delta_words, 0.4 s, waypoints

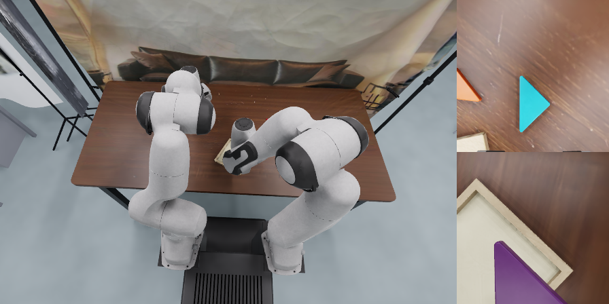R 75 1018 518, 0 100 0, 24 0 -97, 46. L -153 1025 801, 0 100 0, 81 0 59, 32. Camera 1125, 2 88 48, 100 -2 0

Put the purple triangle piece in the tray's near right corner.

R left 1 away 1 close 3 L right 0 tipaway 0 open 3
